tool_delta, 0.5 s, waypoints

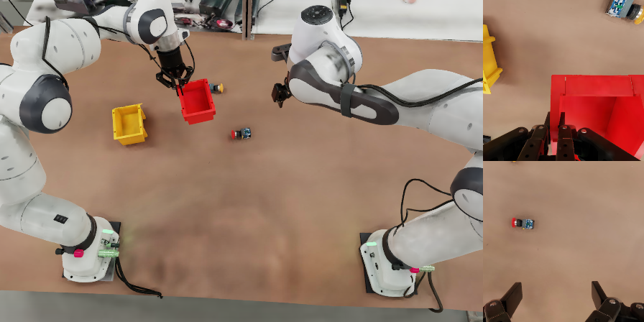R 167 875 580, 0 100 1, 96 0 29, 86. L -222 989 698, 10 93 -36, 96 0 27, 11. Camera 1200, 0 92 39, 100 0 0

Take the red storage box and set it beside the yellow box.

R499502501500500500501 L566405507503500506489
